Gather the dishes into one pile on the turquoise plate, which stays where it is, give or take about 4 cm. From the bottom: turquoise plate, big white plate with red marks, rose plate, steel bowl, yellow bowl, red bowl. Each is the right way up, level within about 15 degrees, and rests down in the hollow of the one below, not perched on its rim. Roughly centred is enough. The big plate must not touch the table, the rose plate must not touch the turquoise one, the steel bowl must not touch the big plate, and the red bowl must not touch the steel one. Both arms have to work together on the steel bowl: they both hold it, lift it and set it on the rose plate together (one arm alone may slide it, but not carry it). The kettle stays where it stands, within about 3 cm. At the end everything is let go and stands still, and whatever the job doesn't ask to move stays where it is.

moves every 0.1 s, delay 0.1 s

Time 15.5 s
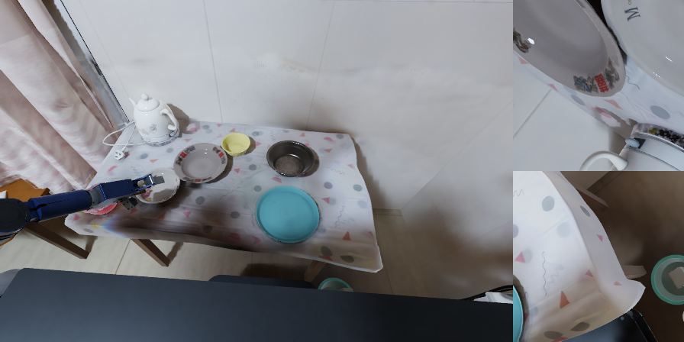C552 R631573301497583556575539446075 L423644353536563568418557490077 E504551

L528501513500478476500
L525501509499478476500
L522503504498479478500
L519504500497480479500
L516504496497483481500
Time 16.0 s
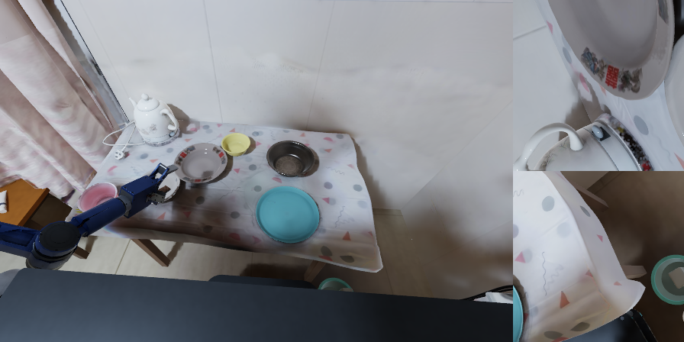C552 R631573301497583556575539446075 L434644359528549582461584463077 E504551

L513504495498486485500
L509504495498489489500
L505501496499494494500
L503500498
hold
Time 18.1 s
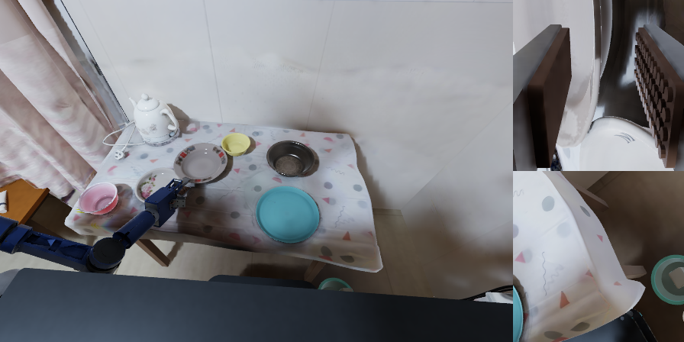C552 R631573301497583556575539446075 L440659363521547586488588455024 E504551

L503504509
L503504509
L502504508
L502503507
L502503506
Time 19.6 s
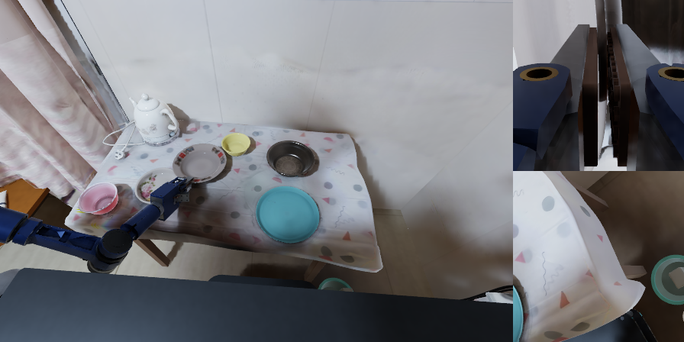C552 R631573301497583556575539446075 L441661368521546586488589455004 E504551

L499488500
L499488500
L500487501
L500487501
L500487500
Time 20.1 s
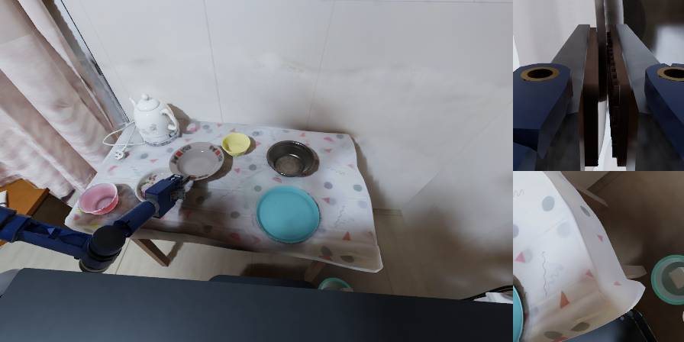C552 R631573301497583556575539446075 L439656368521548585489588454003 E504551

L500487500
L500487501
L500488501
L501487501
L500487501
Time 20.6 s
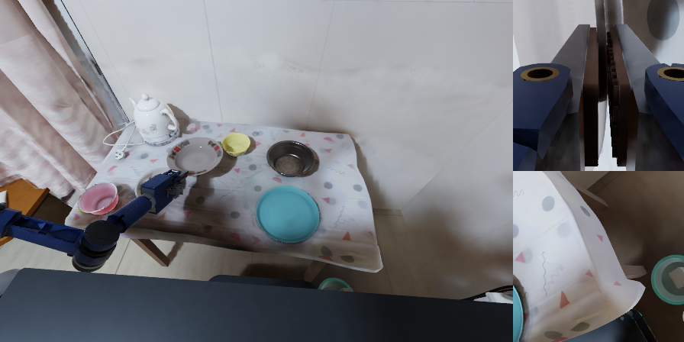C552 R631573301497583556575539446075 L439649368521548585489588454003 E504551

L500492500
L500498500
hold
hold
L517502494499504500497
L560506476498516500497
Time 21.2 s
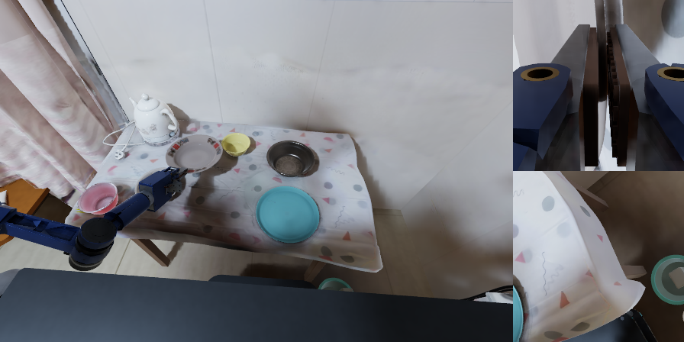C552 R631573301497583556575539446075 L440647367521548585488588454003 E504551

L605506451499529499497
L629498430501536497497
L630487417503536495497
L606479422505531495497
L565482447504520496497
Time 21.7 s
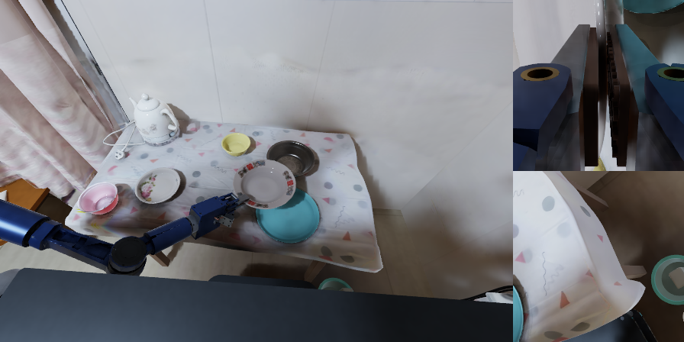C552 R631573301497583556575539446075 L497645336566544561468590469003 E504551

L524492479502507498497
L504499497
hold
hold
hold
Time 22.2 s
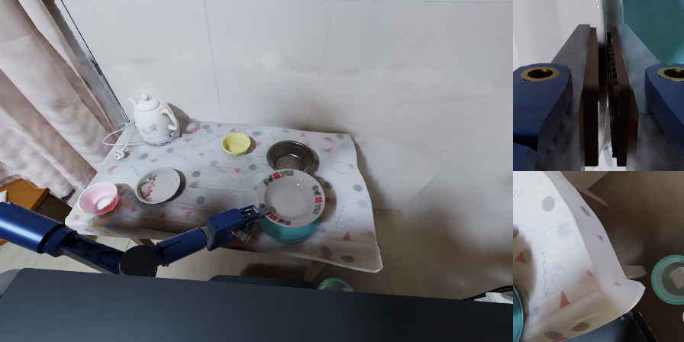C552 R631573301497583556575539446075 L508642327573541554467591476003 E504551

hold
L502504501
L503509501
L502512501
L501512501
L501512500499499500497
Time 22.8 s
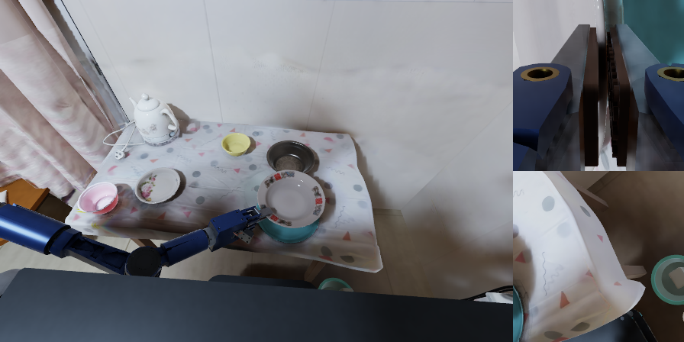C552 R631573301497583556575539446075 L509646328573541555467591477003 E504551

L501512500
L500512500
L499512500
L500512500
L500512500
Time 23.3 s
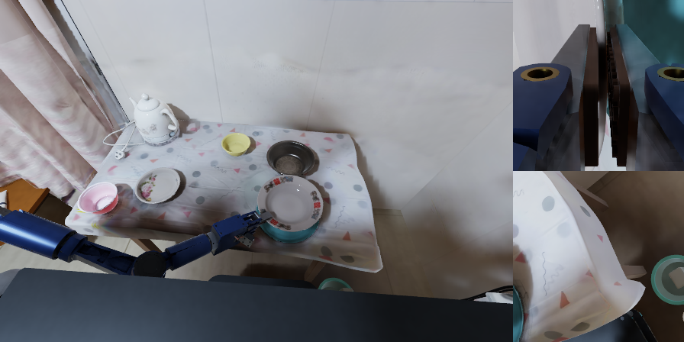C552 R631573301497583556575539446075 L509652328573541555467591476003 E504551

L500512500
L500511500
L500510500
L500509500
L500508500
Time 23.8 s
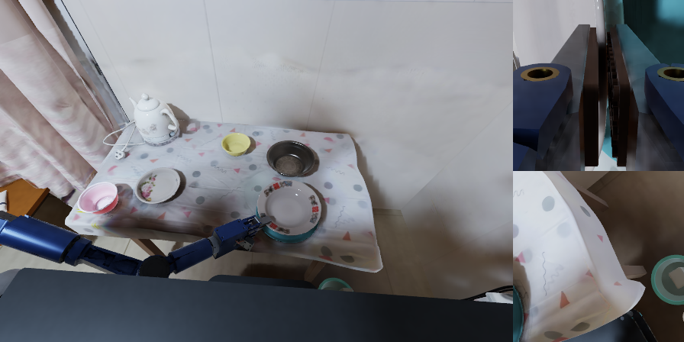C552 R631573301497583556575539446075 L509658328573541555467591475003 E504551

L500507500
L500503500500500501518
L499500500500500501518
L500500500499500500515
hold
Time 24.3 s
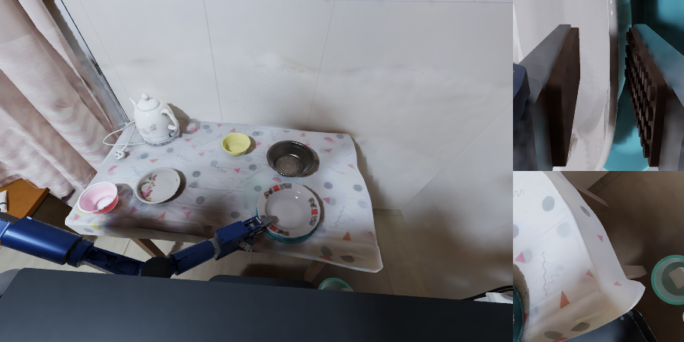C552 R631573301497583556575539446075 L510660327573542554466591476019 E504551

hold
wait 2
L496498497
L493496495
L492496494
L491495494
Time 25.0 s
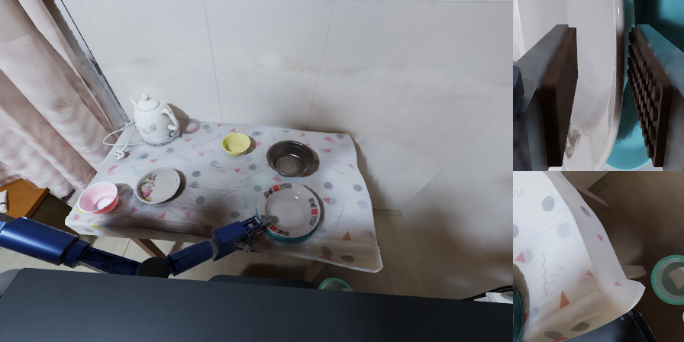C552 R631573301497583556575539446075 L508659326573542554467591475020 E504551

L491494495
L492494495
L493492495
L493491495
L495490497
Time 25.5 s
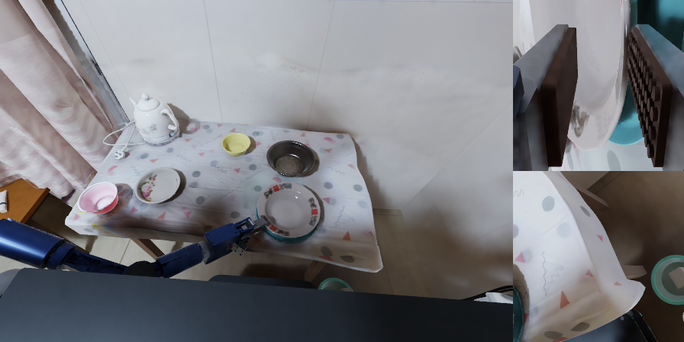C552 R631573301497583556575539446075 L504655323573542554467591475020 E504551

L496489498
L496488497
L496489497
L497488498500500500531
L497488498500500500531
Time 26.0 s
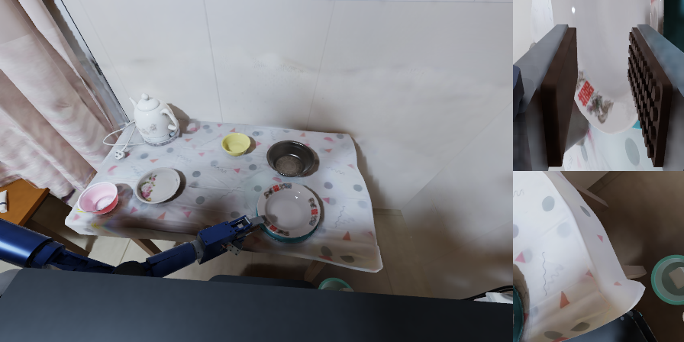C552 R631573301497583556575539446075 L502648321573541554467591476025 E504551

L498494499500500500520
hold
hold
hold
L498501502
L492502507498498501500
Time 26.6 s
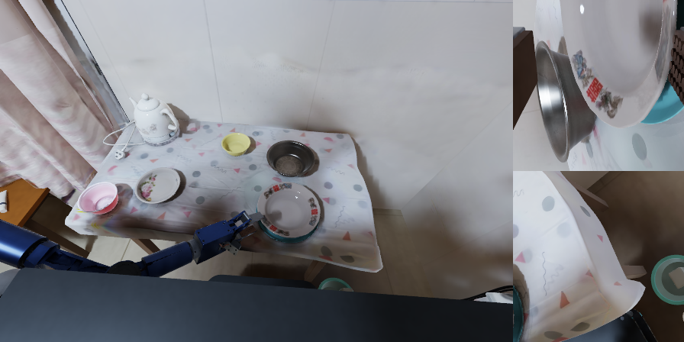C552 R631573301497583556575539446075 L501646321573541554467591475050 E504551

L485505515496495502500
L478507521494492502500
L470508526493490503500
L463509529492488504500
L457509530490486505500
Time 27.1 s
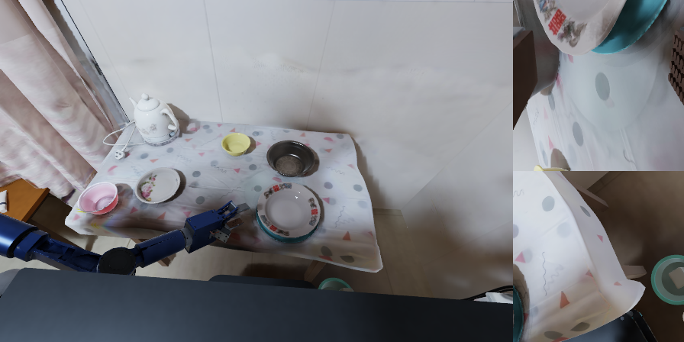C552 R631573301497583556575539446075 L489650331563551559467586461050 E504551

L452508530490485505500
L447508528489483505500
L444507524489482506500
L442503520490481506500
L442502514490481506500
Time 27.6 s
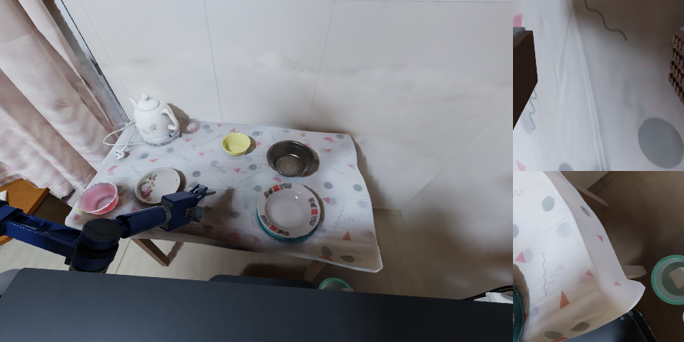C552 R631573301497583556575539446075 L461655345537569562476572435050 E504551

L442500508489482505500
L445499502490482505500
L447497498492483505500
L453496494492484504500
L457496491492486504500
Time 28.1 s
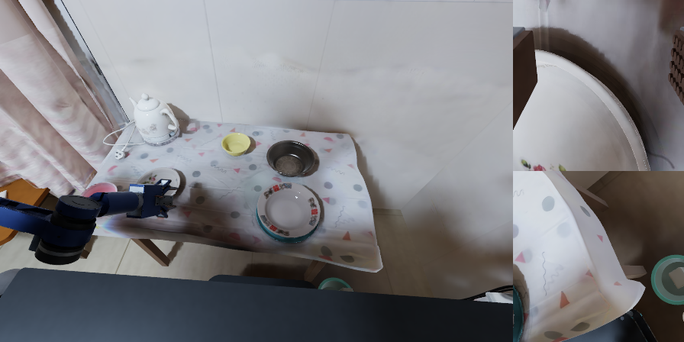C552 R631573301497583556575539446075 L431656346509583555495556417050 E504551

L466495490494488503500
L473496490495490503500
L482497492496493502500
L490497496498496501500
L497499499
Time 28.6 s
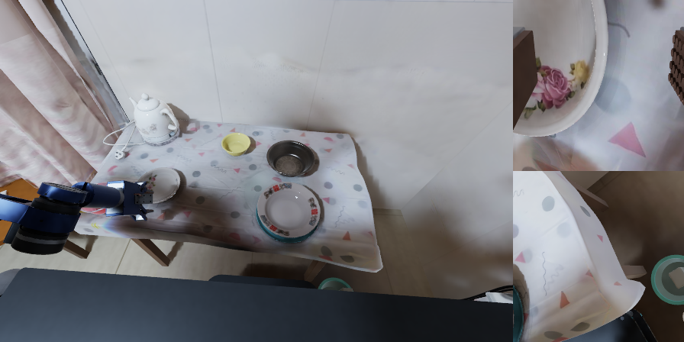C552 R631573301497583556575539446075 L416654341495588547509547412050 E504551

hold
hold
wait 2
L500504502500500500474
L499509505500500500474
L499510506500500500483
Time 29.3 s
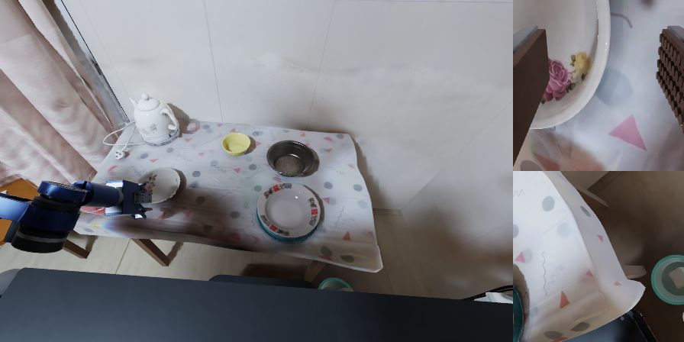C552 R631573301497583556575539446075 L415655342494588547509547412032 E504551

L500510506
L500510506
L500510505
L500510505
L500510505
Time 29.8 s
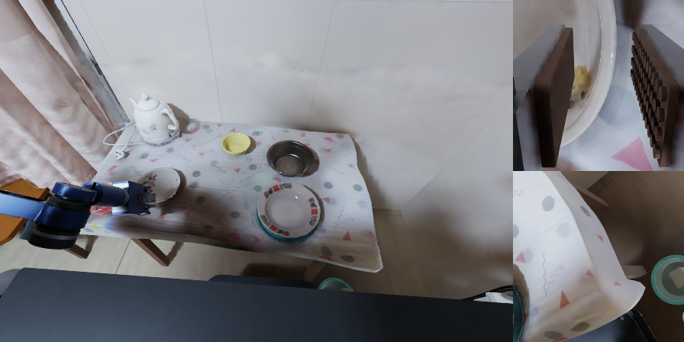C552 R631573301497583556575539446075 L414660345494588547510547412022 E504551

L499509504
L499508503
L500507503
L500506503
L500503502500500500478
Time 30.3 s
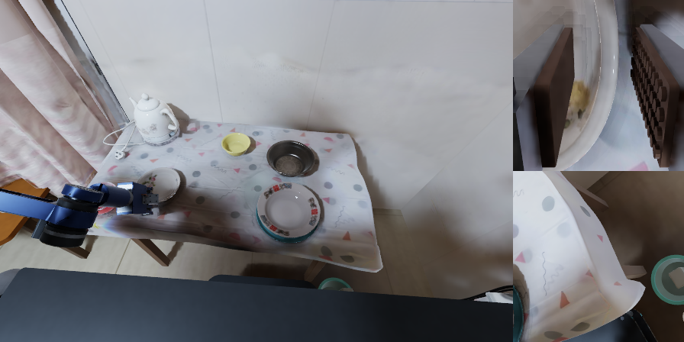C552 R631573301497583556575539446075 L414664347494588547509547412022 E504551

L500501501500500500478
L500500500500500500488
L500500500500500500493
L500500500500500500493
L500500500500500500493
L500496500
L500492500
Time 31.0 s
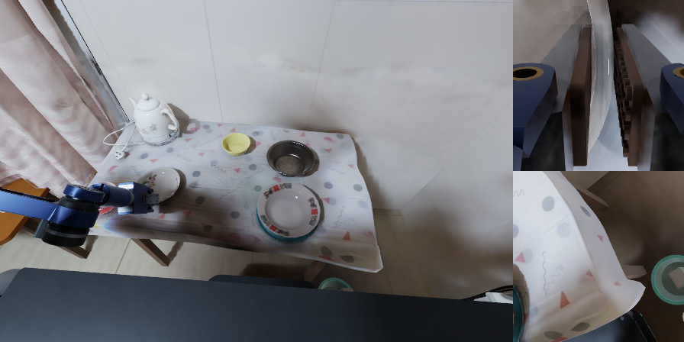C552 R631573301497583556575539446075 L414665347495588547509547412008 E504551

L500490500
L500488500
L500488500
L500488501
L500488501
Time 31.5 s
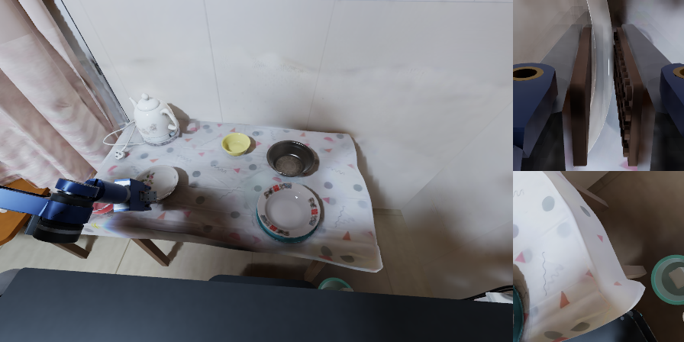C552 R631573301497583556575539446075 L414660347495589546510546412008 E504551

L500488501
L500488501
L500488500
L500487501
L500487501
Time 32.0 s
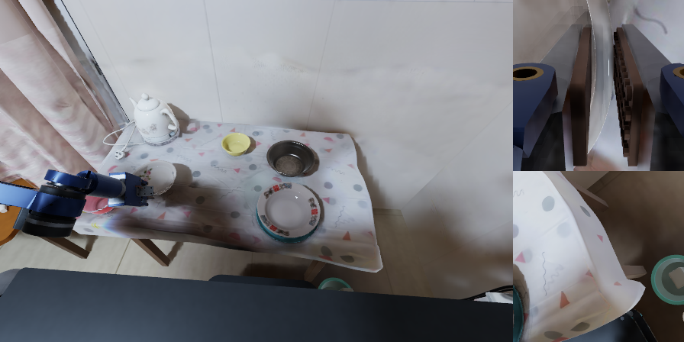C552 R631573301497583556575539446075 L414653347495589546510546412008 E504551

L500493501
hold
hold
hold
L505500501500502500493
L519502503500506499493
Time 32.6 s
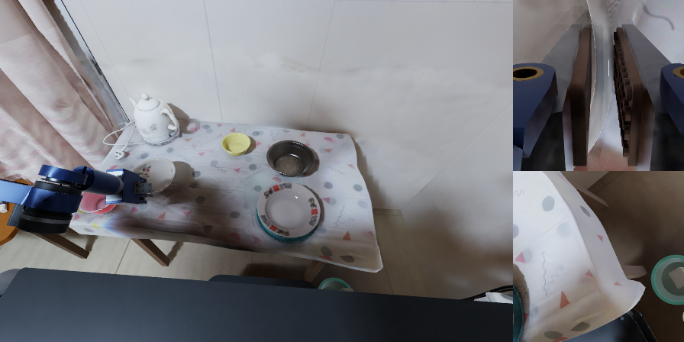C552 R631573301497583556575539446075 L415651347495589546509546412008 E504551

L537503506499510498493
L554503507498515498493
L569501506498519498493
L583497503498523498493
L591494497499525498493
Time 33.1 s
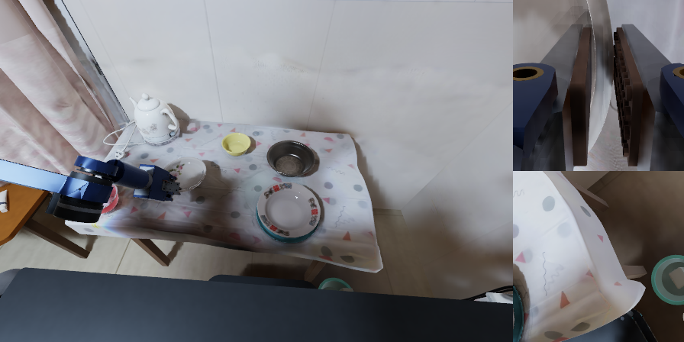C552 R631573301497583556575539446075 L441652350509590543486544411008 E504551

L596491489500526498493
L595487481500527499493
L591486474501527500493
L581485470502526500493
L570487467502523501493
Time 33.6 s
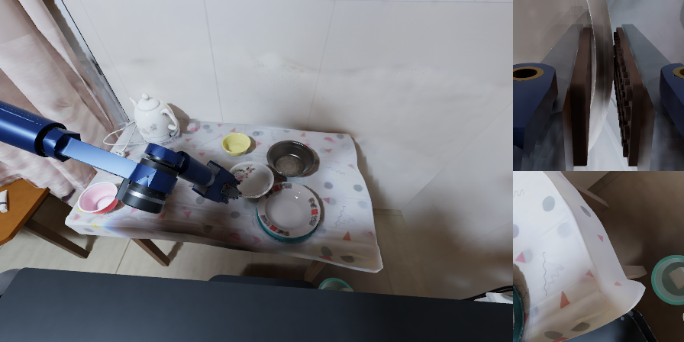C552 R631573301497583556575539446075 L489646342529590533445544429008 E504551

L555489469502518501493
L541492474502514501493
L523496484501509501493
L509498493500503500493
L502499499
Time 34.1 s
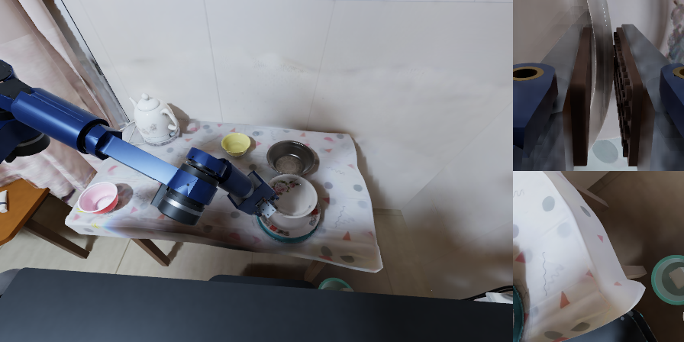C552 R631573301497583556575539446075 L512642329536589527428545447008 E504551

hold
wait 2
L500506501
L501511501
L501513499499500501493
L501513499
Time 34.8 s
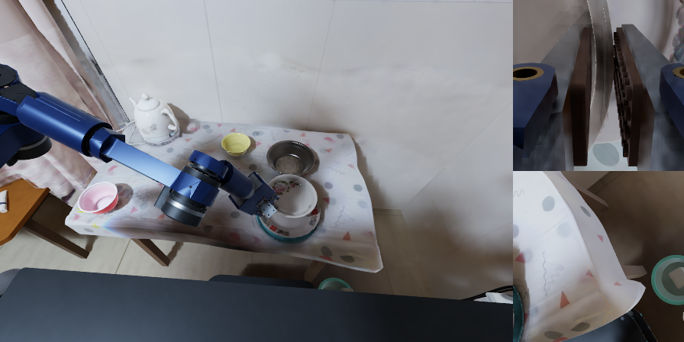C552 R631573301497583556575539446075 L512644330536589527428545447008 E504551

L500513500499500501493
L500514500
L500513500
L500514499499501501493
L500513499
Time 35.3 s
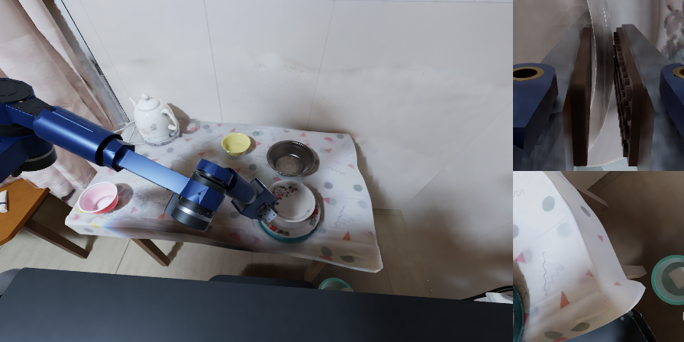C552 R631573301497583556575539446075 L513651331535590526427543447008 E504551

L500512499
L500511499
L500510499
L500509500
L500508500
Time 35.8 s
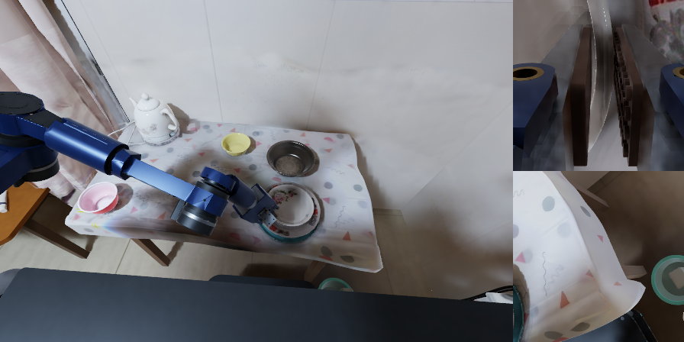C552 R631573301497583556575539446075 L513657331534591525427543447008 E504551

L501504501500500500514
L502500501500500500512
L502499501500500500510
hold
L499495499
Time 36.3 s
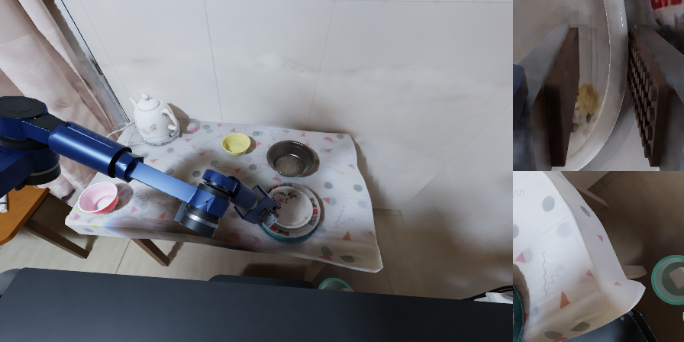C552 R631573301497583556575539446075 L513659331534590525427543447018 E504551

L497491498
L496490497
L496490498
L497489498
L497489498
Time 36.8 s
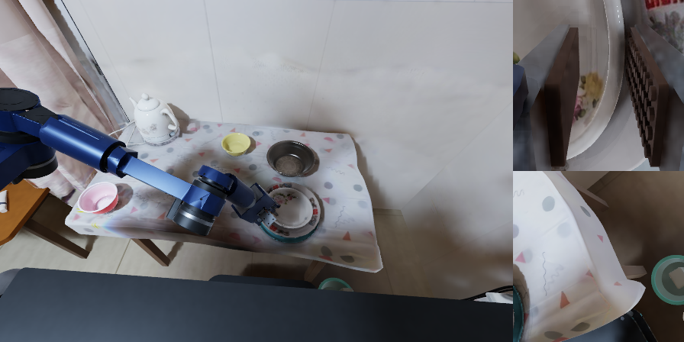C552 R631573301497583556575539446075 L512654329535590525427543447018 E504551

L498488499
L498488499
L498488499
L498488499
L498488499500500500532
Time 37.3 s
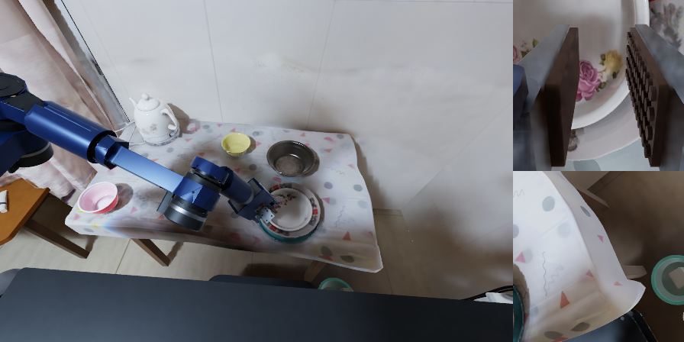C552 R631573301497583556575539446075 L511648328535590525427543447018 E504551

L498488499500500500532
L499493499501500500521
hold
hold
hold
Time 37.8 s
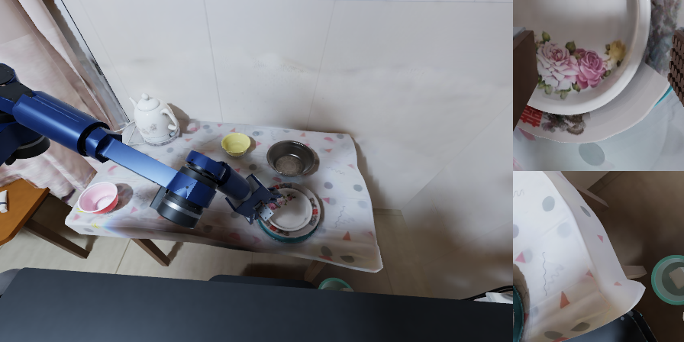C552 R631573301497583556575539446075 L510644328534590525427543447049 E504551

hold
L503502509500500499500
L509505534500500497500
L512509564501500494500
L507510586504499493500
L497509595506498493500
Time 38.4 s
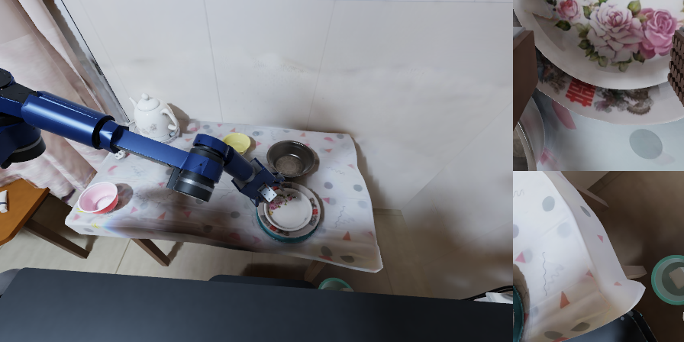C552 R631573301497583556575539446075 L515646347541587527429549450049 E504551

L490507583506498495500
L490505555505498497500
L495502522
L498501504
hold
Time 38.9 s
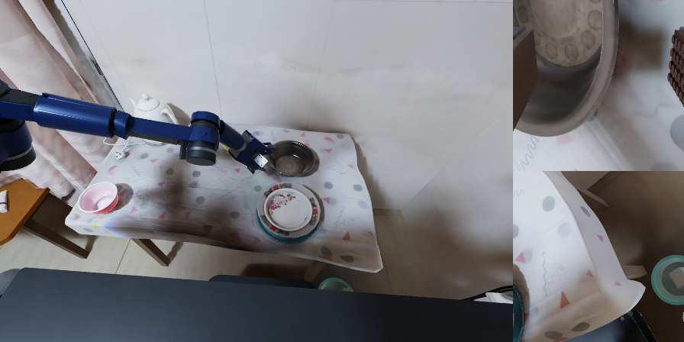C552 R631573301497583556575539446075 L511649377546582534434557452049 E504551

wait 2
R500499500
R501497501499502502500
R501494502497504504500
R501490502496505506500
R500487504495507508500
R498485507493509509500
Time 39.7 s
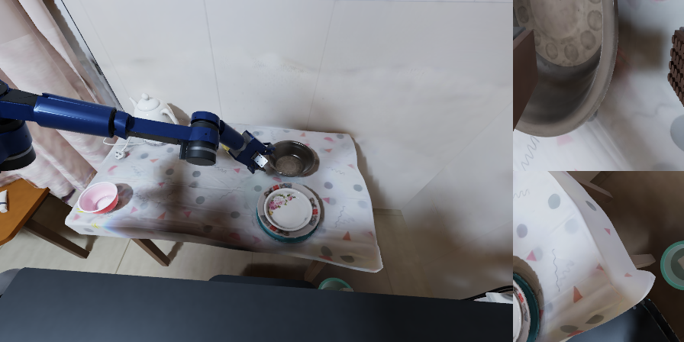C552 R631569302494584553567543440075 L511649377546582534434557452049 E504551

R497483509491511510500
R493480513490513511500
R488479518489514512500
R484481524488516514500
R478483531487518514500
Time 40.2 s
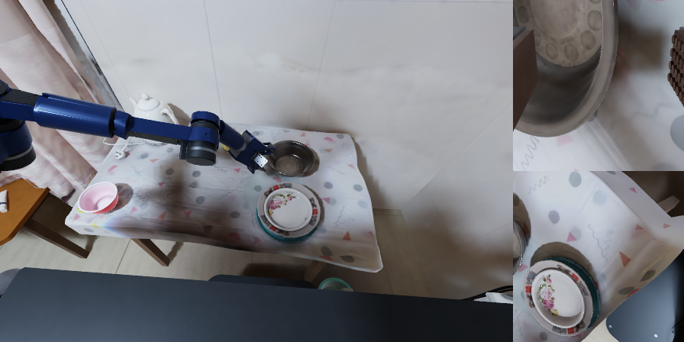C552 R626559310485590541539543419075 L511649377546582534434557452049 E504551

R472486538485520514500
R467493545483522514500
R461502552482523515500
R458512556481524514500
R455523561480526514500
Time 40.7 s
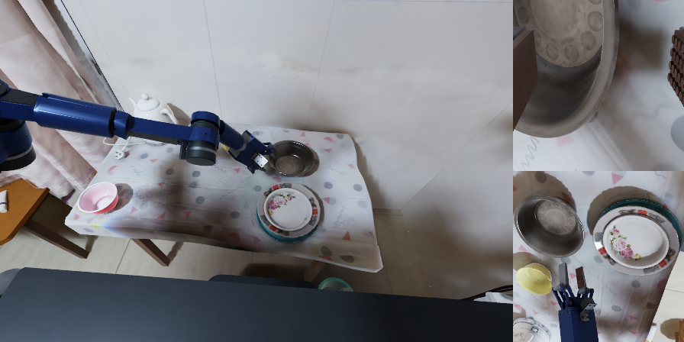C552 R608554335470593523490520403075 L511649377546582534434557452049 E504551

R452535564480527513500
R453549562479528512500
R453560559479527511500
R455570554479527510500
R457578548480528509500
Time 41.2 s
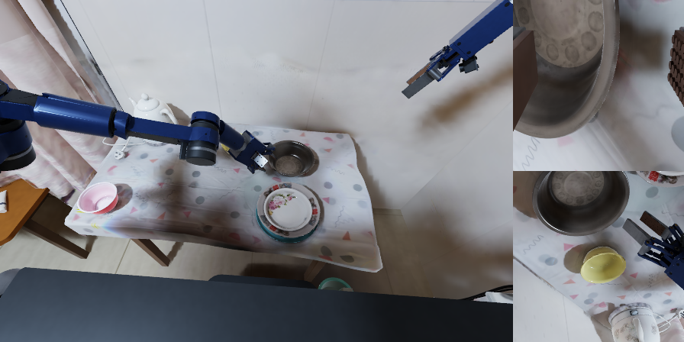C552 R582577369455589508440477423075 L511649377546582534434557452049 E504551

R461585539481527508500
R464586530482525507500
R470586522482524505500
R475580516484522504500
R478572508487519504500
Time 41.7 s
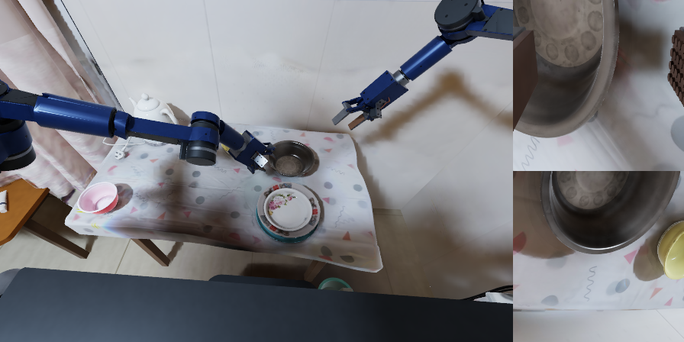C552 R563621388446584504418449474075 L511649377546582534434557452049 E504551

R483565503488516503500
R487553499490512502500
R490537498494509502500
R494521498496505501500
R497507498
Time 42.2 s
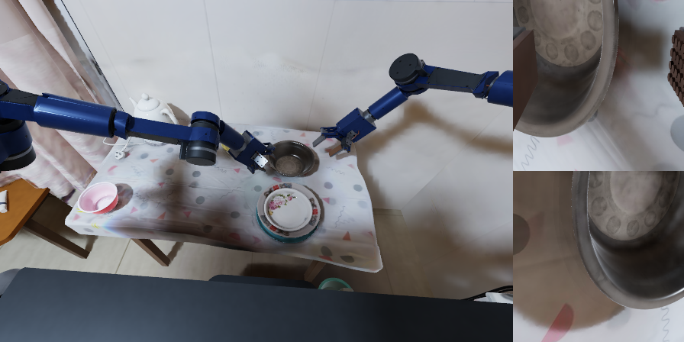C552 R556648389443582503418443504075 L511649377546582534434557452049 E504551

R498501500
hold
hold
hold
R497504500500501500494 L502504501500500500494
R496508500501501500494 L505509501499500500494
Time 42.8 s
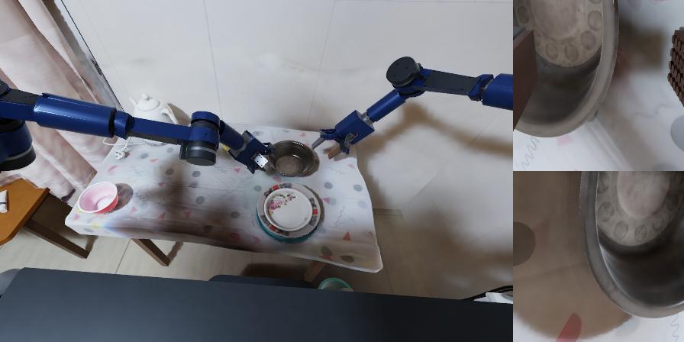C552 R556649389443582503418443505074 L512649377546582534434557452049 E504551

R497506499500500500488 L503506500499500500488
R497506499500500500488 L503505501500500500488
R495507500500500501488 L504508502500500500488
R497506499500500501488 L503507501500500500495
R496506499500500500488 L503506501
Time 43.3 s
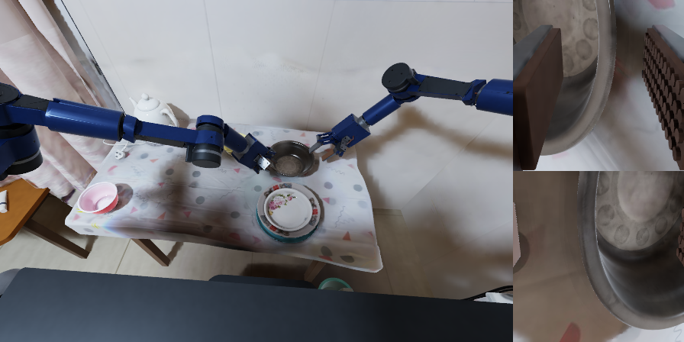C552 R554653389442582504419442506055 L513653378546582534434557451030 E504551

R497506500500500500488 L503506501
R496505500500500500488 L503506501
R498504500500500500488 L502504501
R498503500500500500490 L502503501
R498504500500500500495 L503504501
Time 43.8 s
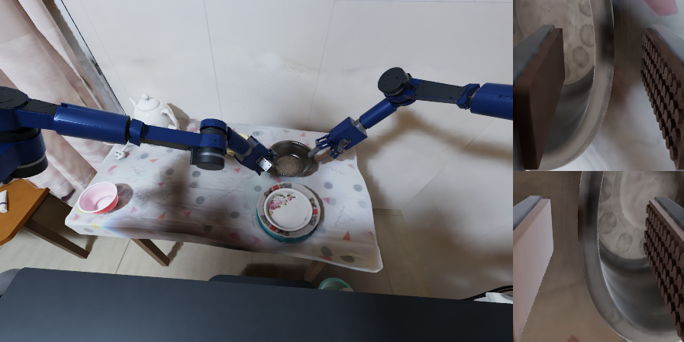C552 R552655389442582504419442505033 L515655379546582534434557451030 E504551

R497504500 L502504501
R497503500 L502503501
R498503500 L502503501
R498503500 L502503501
R498502500 L501503501
